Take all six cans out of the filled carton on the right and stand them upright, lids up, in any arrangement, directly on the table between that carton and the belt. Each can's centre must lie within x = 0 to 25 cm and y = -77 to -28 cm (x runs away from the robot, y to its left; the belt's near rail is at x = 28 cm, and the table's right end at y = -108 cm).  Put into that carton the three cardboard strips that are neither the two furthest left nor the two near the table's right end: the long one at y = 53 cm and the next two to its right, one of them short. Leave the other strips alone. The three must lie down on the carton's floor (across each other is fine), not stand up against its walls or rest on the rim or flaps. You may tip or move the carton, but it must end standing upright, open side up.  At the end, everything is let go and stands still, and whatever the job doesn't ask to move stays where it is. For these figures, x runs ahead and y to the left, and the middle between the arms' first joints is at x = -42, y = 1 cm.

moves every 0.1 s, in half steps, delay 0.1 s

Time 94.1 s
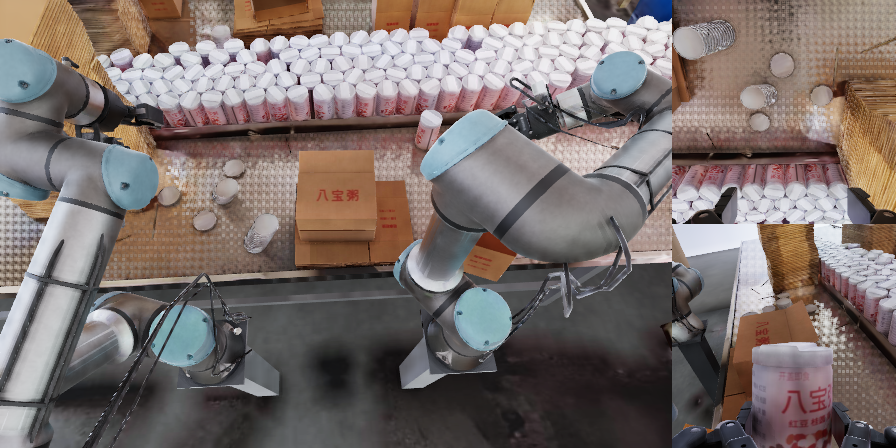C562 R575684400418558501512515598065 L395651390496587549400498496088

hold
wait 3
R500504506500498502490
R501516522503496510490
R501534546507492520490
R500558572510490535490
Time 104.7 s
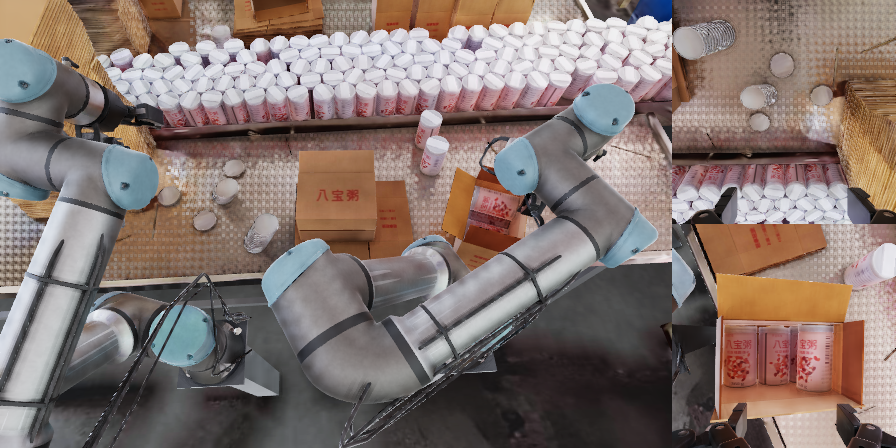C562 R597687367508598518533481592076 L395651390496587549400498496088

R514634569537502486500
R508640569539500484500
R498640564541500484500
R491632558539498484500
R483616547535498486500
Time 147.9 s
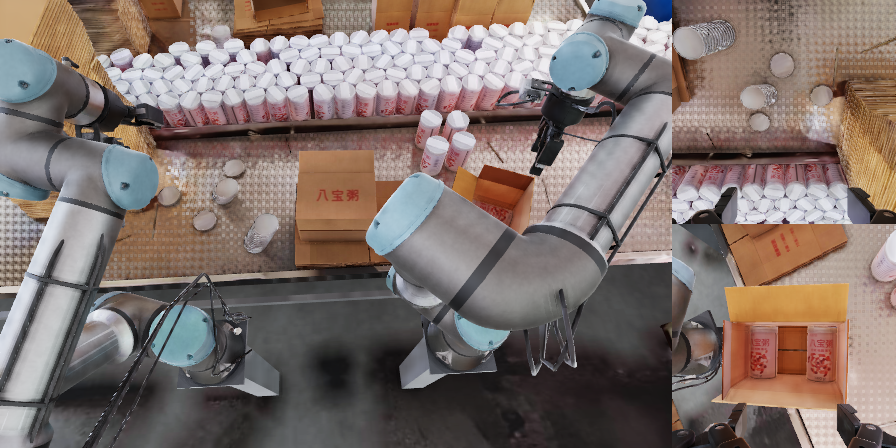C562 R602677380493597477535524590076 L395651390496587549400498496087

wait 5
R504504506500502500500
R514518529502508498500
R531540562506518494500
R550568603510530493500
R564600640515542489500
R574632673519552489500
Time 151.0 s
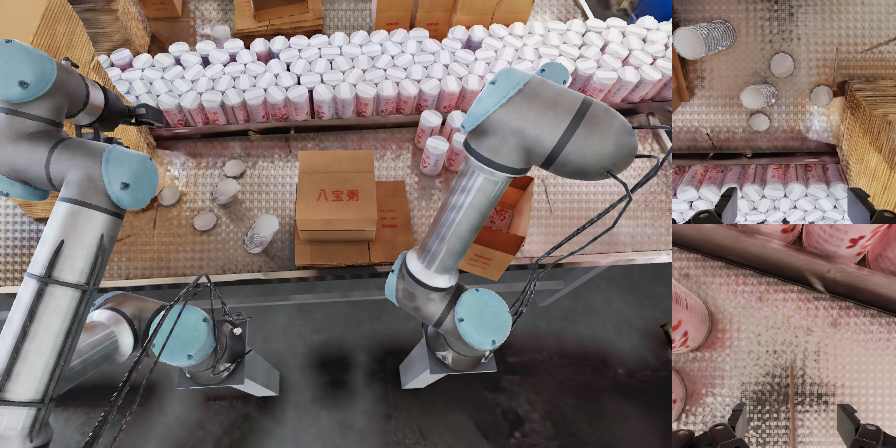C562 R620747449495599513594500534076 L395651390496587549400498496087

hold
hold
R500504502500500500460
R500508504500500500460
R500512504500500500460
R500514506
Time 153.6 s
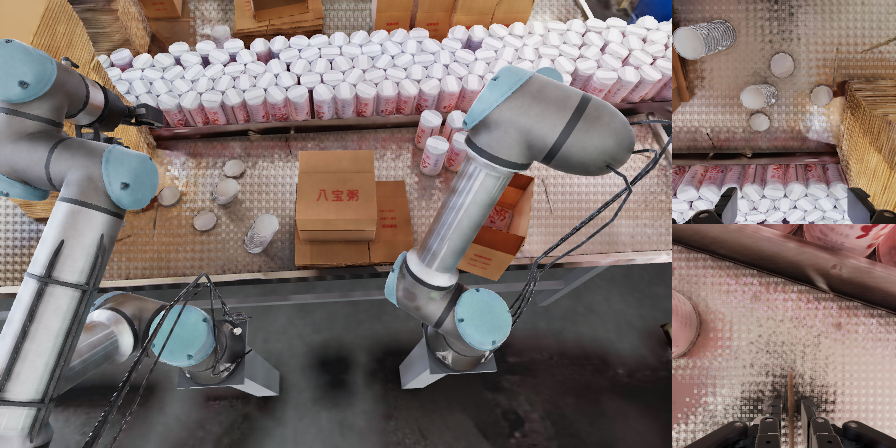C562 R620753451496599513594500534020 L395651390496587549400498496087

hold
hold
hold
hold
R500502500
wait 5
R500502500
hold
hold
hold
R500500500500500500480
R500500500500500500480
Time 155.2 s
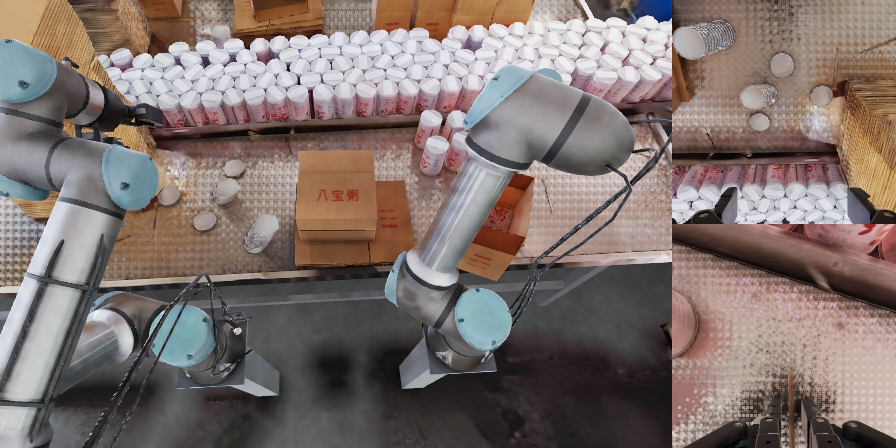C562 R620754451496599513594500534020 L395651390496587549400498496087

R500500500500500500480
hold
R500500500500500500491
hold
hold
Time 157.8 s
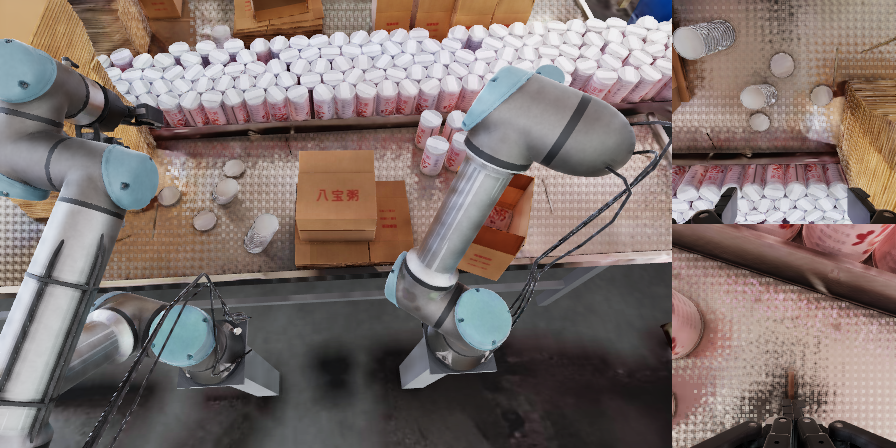C562 R620751451496599513594500534003 L395651390496587549400498496087

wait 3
R498492496500498500497
R495468482498492500497
R490428457496484498497
R482384427494474496497
R472344394492464494497
R458312359490456493497
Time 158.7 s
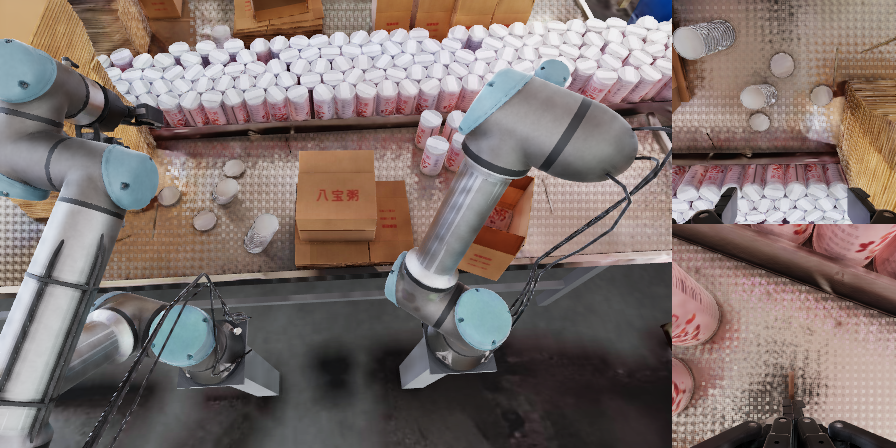C562 R619741445496599511591499542003 L395651390496587549400498496087

R442292326488448491497
R448336357490458493497
R435336334488454493497
R421340313486450495497
R435376348488460497497
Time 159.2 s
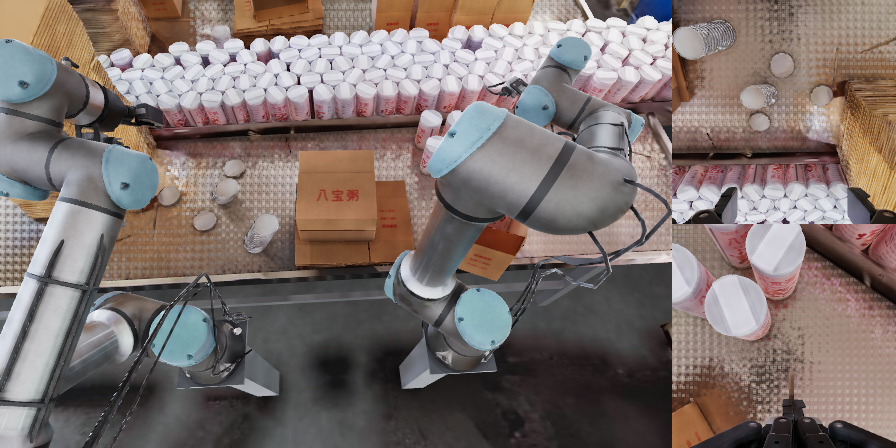C562 R612716425498600506580499560003 L395651390496587549400498496087

R418376325488454497497
R407382310488452497497
R394388292486448497497
R413416333490458499497
R413430337488460499497
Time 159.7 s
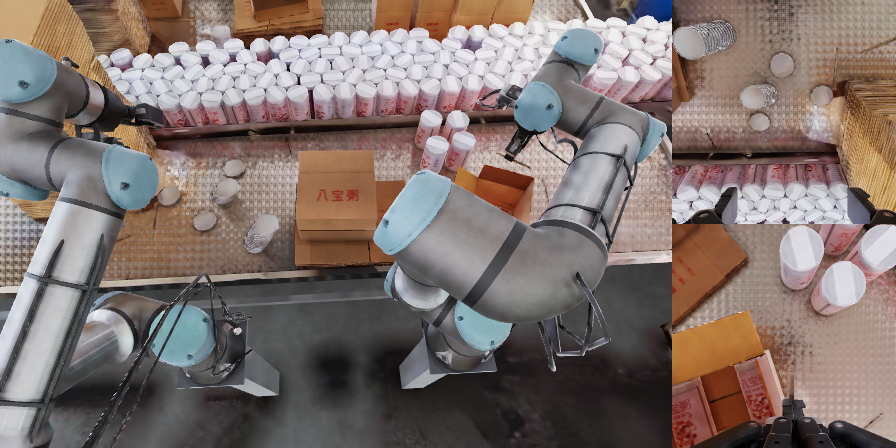C562 R598694395499600498560502580003 L395651390496587549400498496087

R418446351490464501497
R424458363490468501497
R438470390492474502497
R458482425494482500497
R474490456496490500497
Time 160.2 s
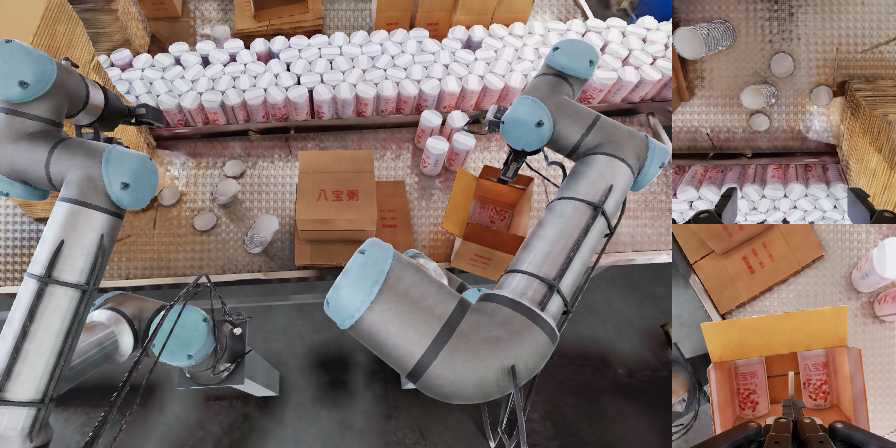C562 R587687375499600493546506588003 L395651390496587549400498496087

R487496477
R493498488
R496500494
R498500496
hold
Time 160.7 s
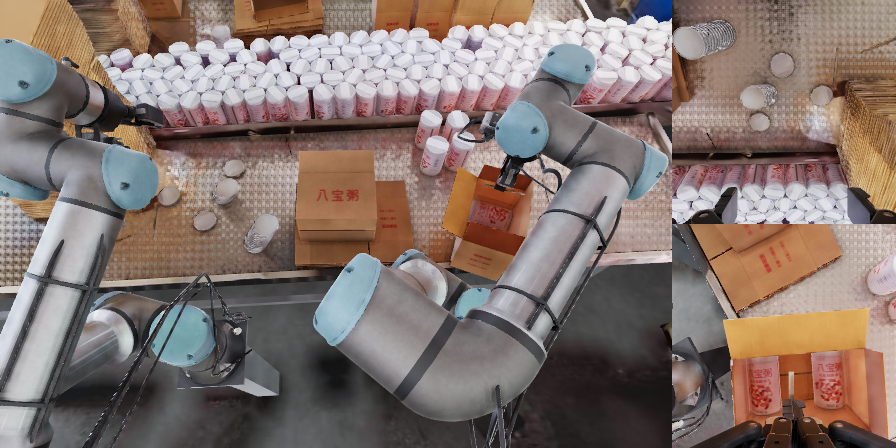C562 R585687372500600493544507589003 L395651390496587549400498496087

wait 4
R504510504
R513538513
R525578521
R536624528
R544668529
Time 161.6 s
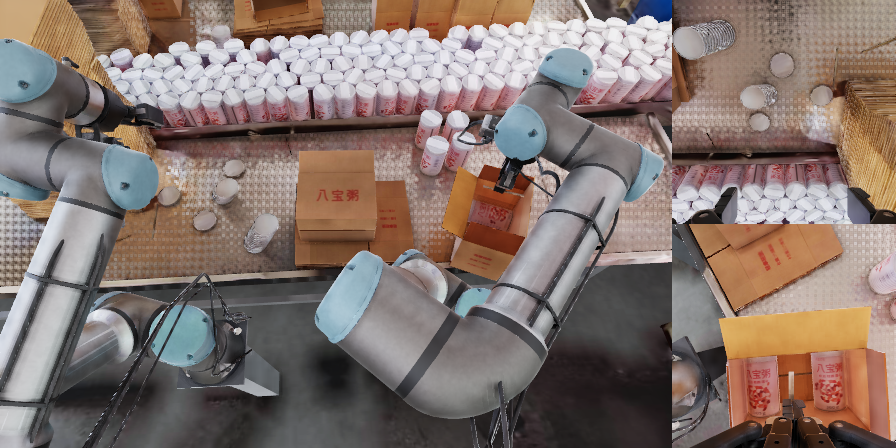C562 R587692373500600492544507589003 L395651390496587549400498496087

R543704522
R535726510
R522732493
R507722478
R496700466
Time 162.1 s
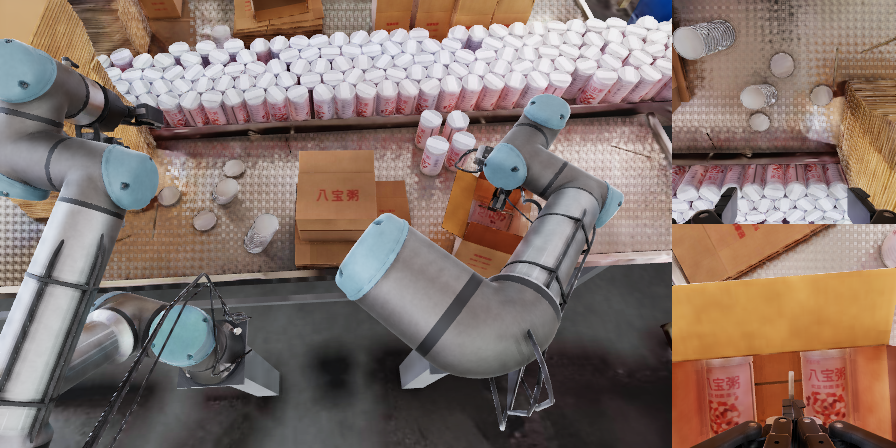C562 R592721376500600492544507589003 L395651390496587549400498496087

R488664463
R486622467
R489578475
R493544486
R496522492
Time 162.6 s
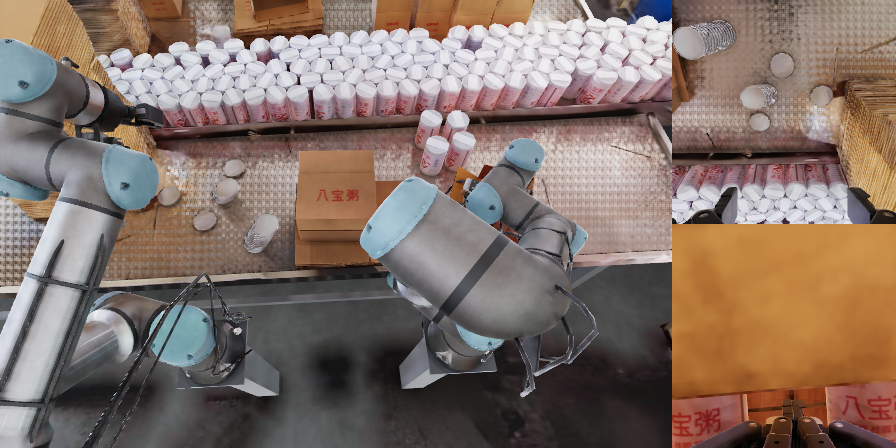C562 R591745371500600492544507589003 L395651390496587549400498496087

R498510496
R500504498
hold
hold
R502500500502500500515
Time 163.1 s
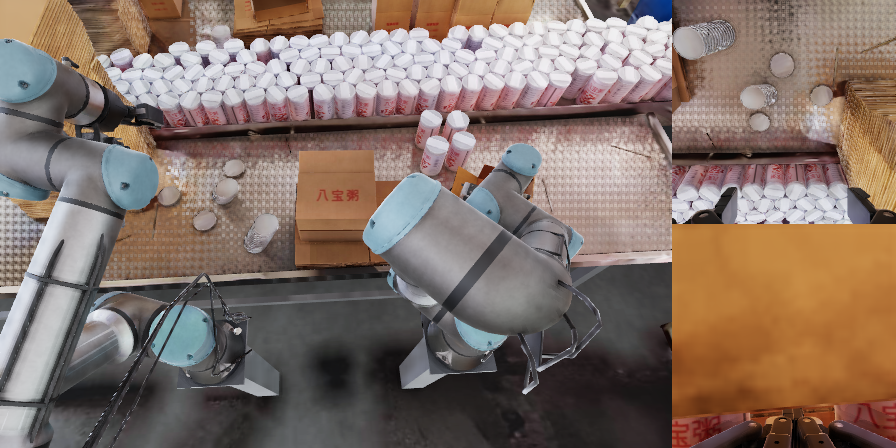C562 R591746371500600492544507589003 L395651390496587549400498496087

R500500500502498500515
R500500500502498500515
R500498502502500500515
R500498502500500500507
hold
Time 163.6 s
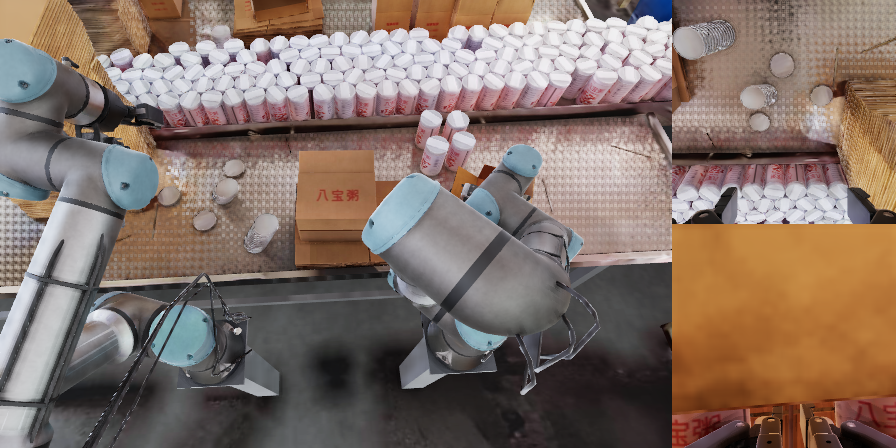C562 R591746371500600493544506590018 L395651390496587549400498496087

hold
hold
hold
hold
hold
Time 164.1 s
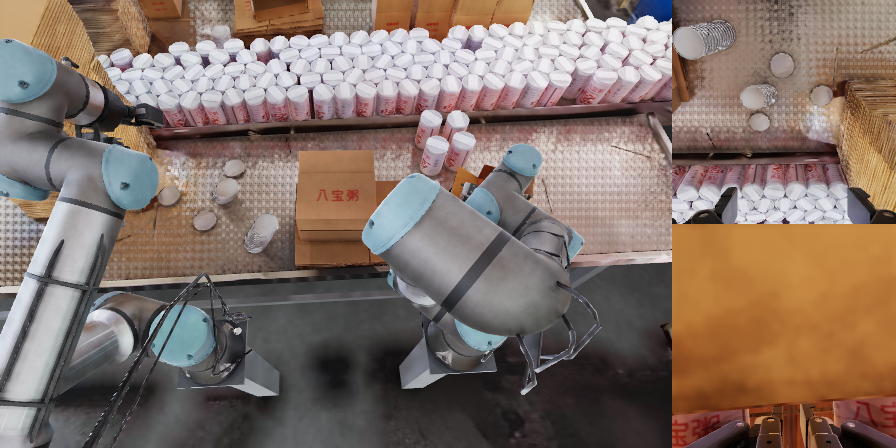C562 R591746371500600493544507590018 L395651390496587549400498496087

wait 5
R500490498496498504500
R502478496490496505500
R504466496483494509500
R504458496479492509500
R504454494477492511500
R504450494477492511500
R504450494475492511500
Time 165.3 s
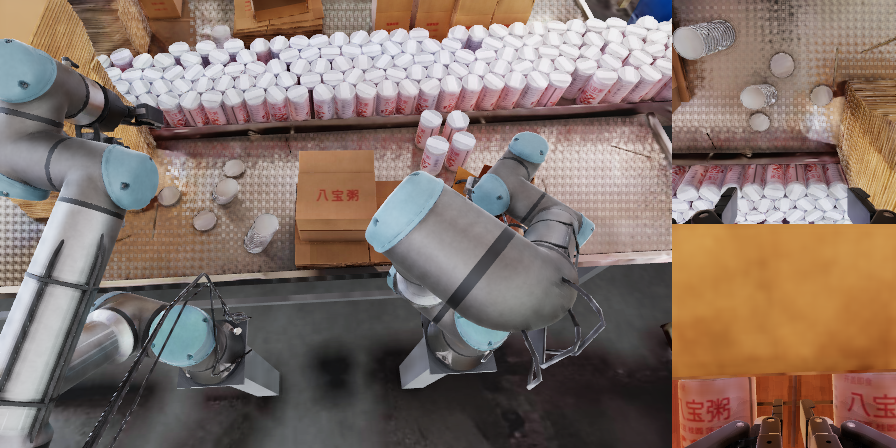C562 R591740370495598483541517590018 L395651390496587549400498496087

R504450494475492511500
R503456490473492512540
R501462488473494512540
R497474482471496512540
R495484478473496512540
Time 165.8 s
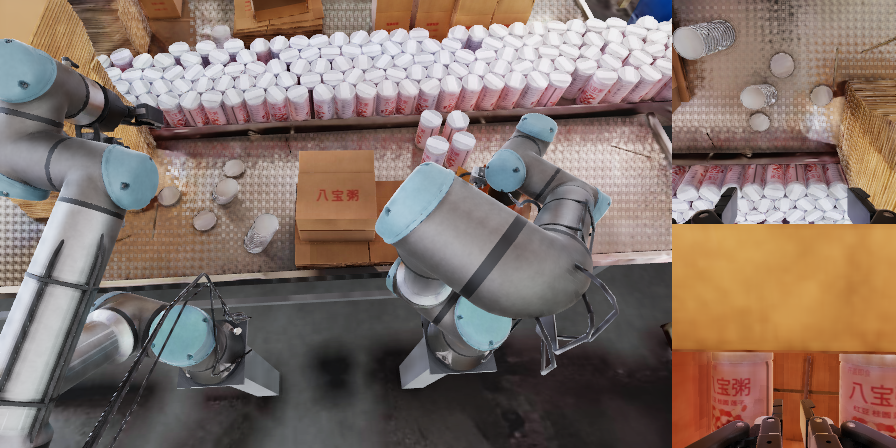C562 R592734369490595470536532588029 L395651390496587549400498496087

R493492478473498510540
R495496480479498509535
R495500482482500507521
R495502484484500505520
R495504484486500505512
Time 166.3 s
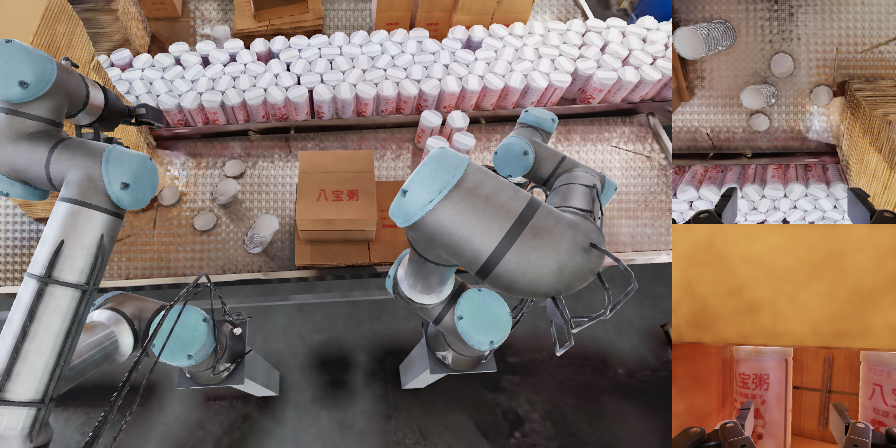C562 R591733365486590459533544584075 L395651390496587549400498496087

R495504486486500505500
R495504486486500505500
R495504488488500505500
R495502490490500503500
R497502490490500503500
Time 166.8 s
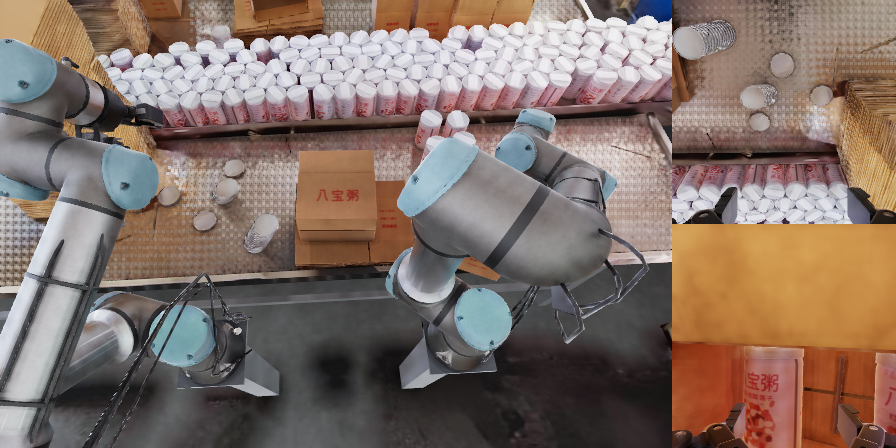C562 R590733363484586452532550580078 L395651390496587549400498496087

R497502490492500504500
R496502492492500504500
R496502492492500504500
R496502492492500504500
R496502492492500502500
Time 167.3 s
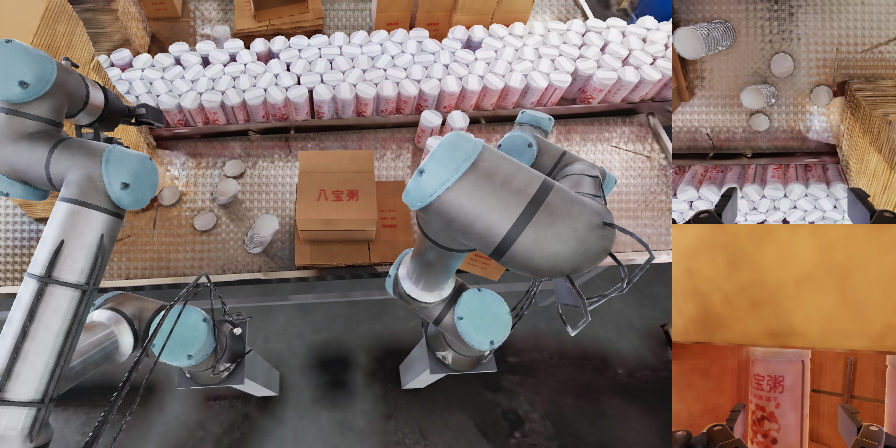C562 R590734362482584449531554578078 L395651390496587549400498496087

R498502492494500502500
R498502492494500502500
R498502492494500502500
R496502492492500504500
R496502492492502504500
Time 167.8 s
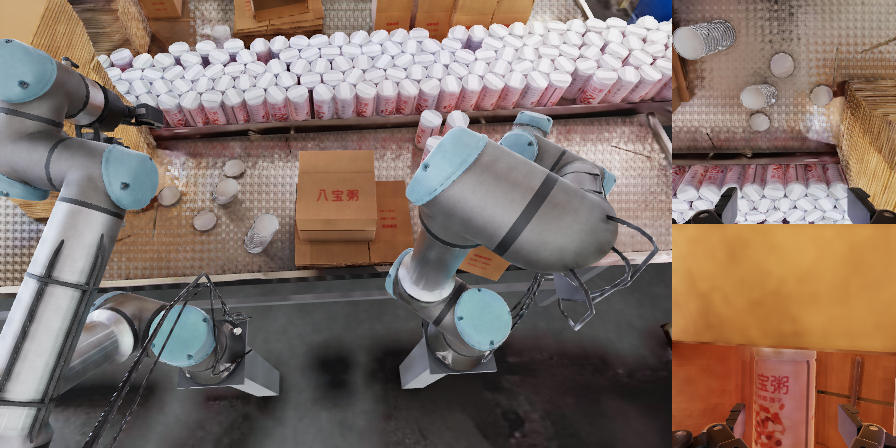C562 R589734361481582446530557576078 L395651390496587549400498496087

R496502494494500504500
R498502496
hold
hold
hold
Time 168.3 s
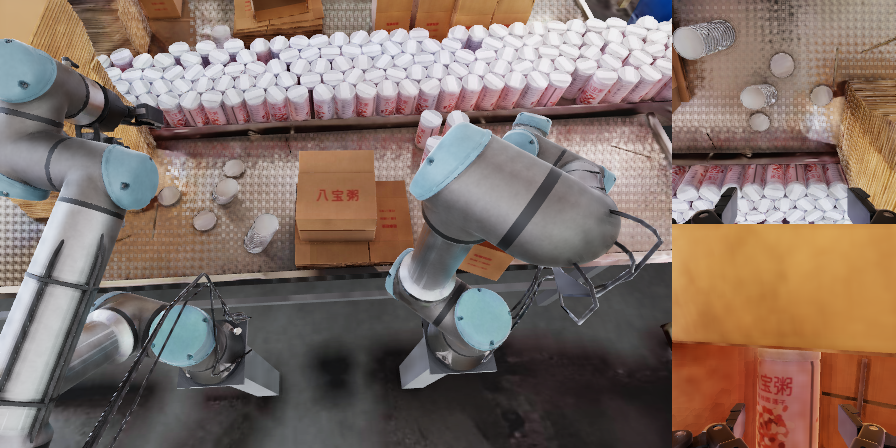C562 R589734360480580444529560575078 L395651390496587549400498496087

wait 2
R498506496500500500493
R497510490500502500493
R495516486500502500493
R495518484
R495518484
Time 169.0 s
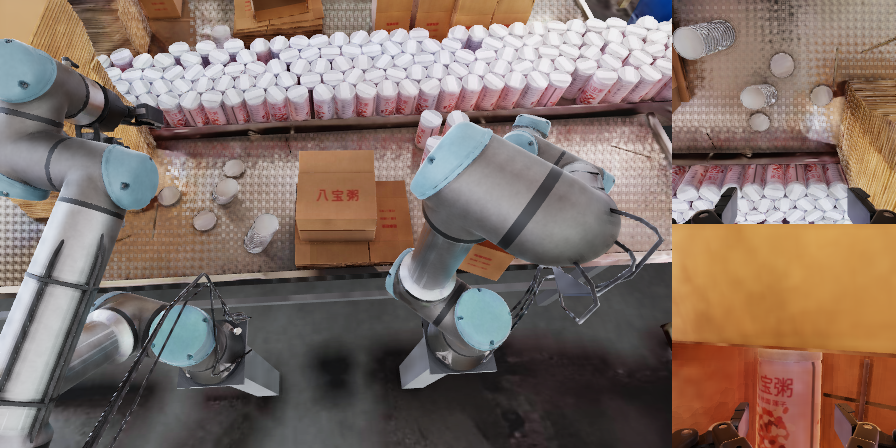C562 R589736359480580444529560574071 L395651390496587549400498496087

R495518486
R495516486
R497512490
R497512490
R496510492
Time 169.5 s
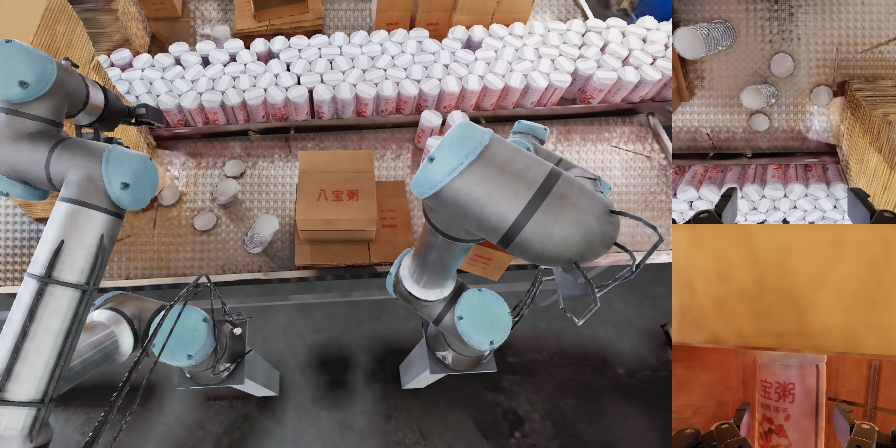C562 R588738357479580444530560574071 L395651390496587549400498496087

R496510492
R496510492
R496510492
R498510492
R498508494
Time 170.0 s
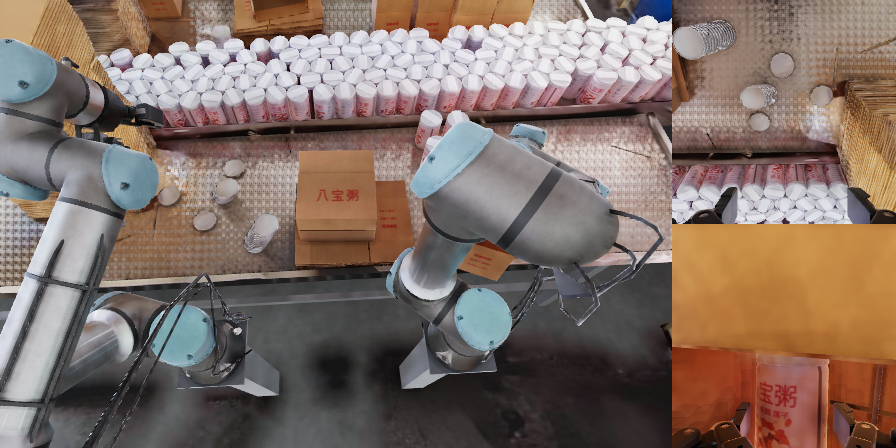C562 R587740356479580444530560574071 L395651390496587549400498496087

R498508494
R498506494
R498506494
R498506494
R498508496
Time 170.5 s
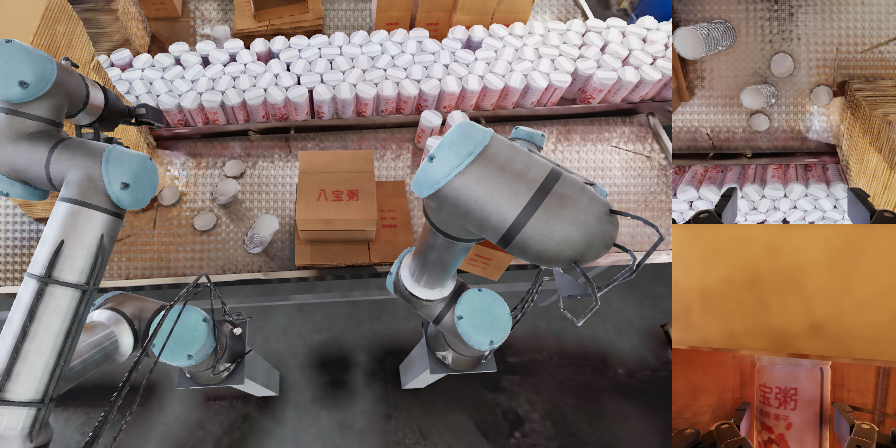C562 R587741355479580444530560574071 L395651390496587549400498496087

R498508496
R498506496
R498506496
R498506494
R498506494
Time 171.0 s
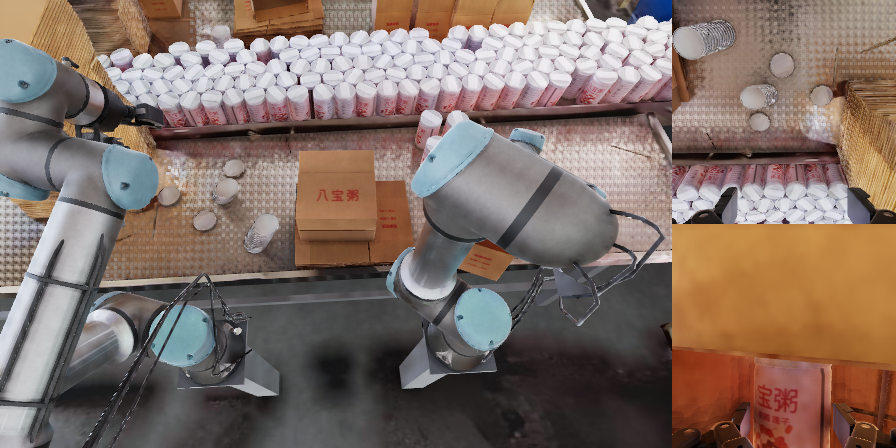C562 R587741354479580444530560574071 L395651390496587549400498496087

R498506496500500500460
R498504496500500500460
R498502498500500500460
hold
R498502498500500500460
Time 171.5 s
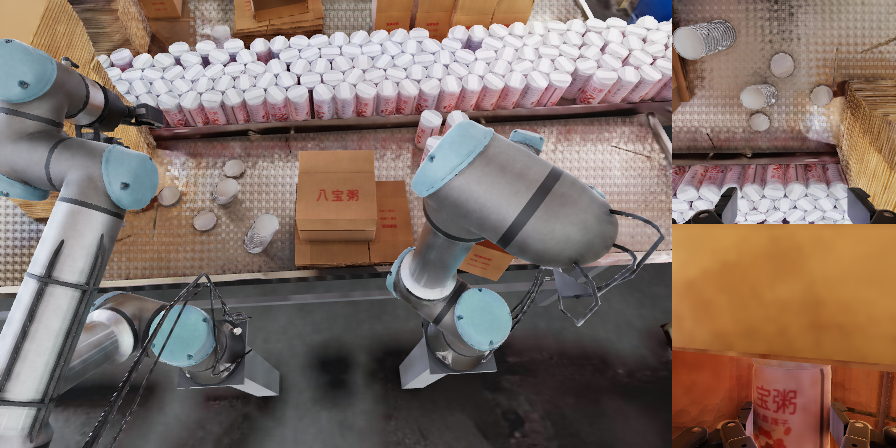C562 R587742354480580444530560574064 L395651390496587549400498496087

R498502498500500500460
R498502500500500500460
R498502500
R498500500
R498500500
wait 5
R500498500
R500496502
R502494504
R502492506
R502492506
R502494506
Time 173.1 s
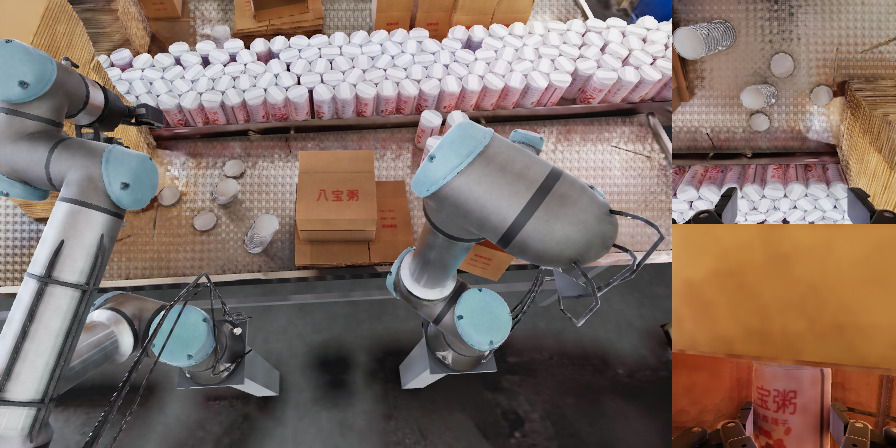C562 R587741354480580444530560574065 L395651390496587549400498496087

R502496504
R500496504
R500498502
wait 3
R504490508
R505480512
R505470516
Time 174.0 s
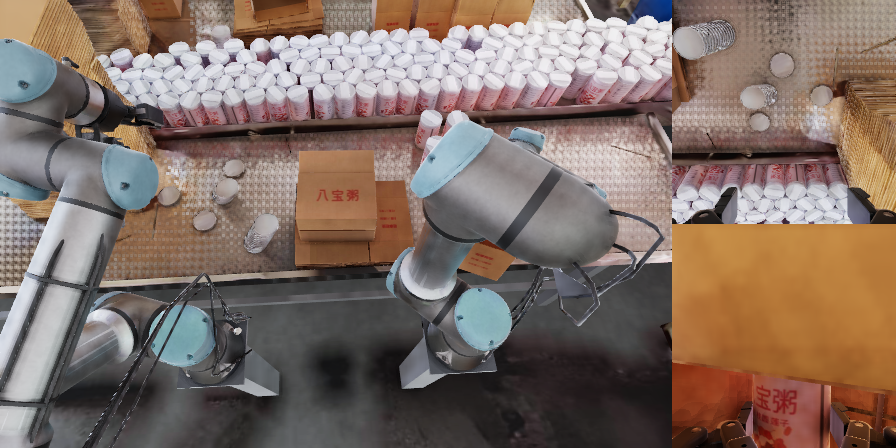C562 R587740355480580444530560574065 L395651390496587549400498496087

R505462516
R505458514
R503454510
R504452508
R502452508
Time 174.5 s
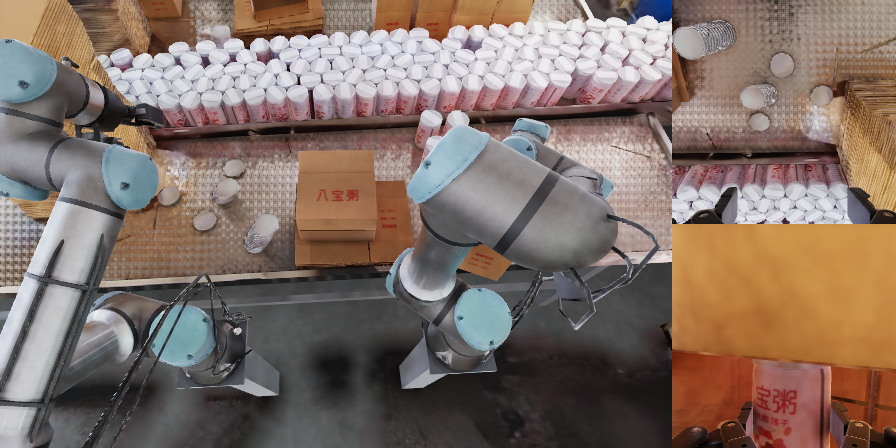C562 R588734357480580444530560574065 L395651390496587549400498496087

R502452508
R502452508
R502452506
R502452506
R502450506
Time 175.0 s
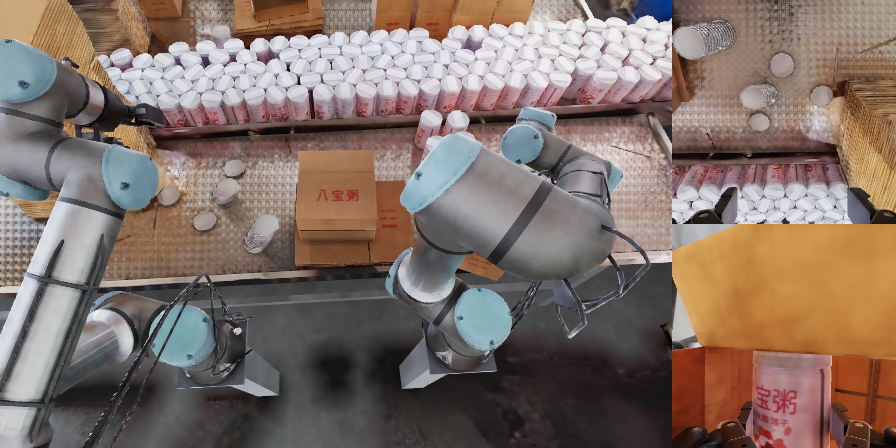C562 R588727358480580444530560574065 L395651390496587549400498496087

R502450506
R502450508
R502452508
R502452508
R502452506
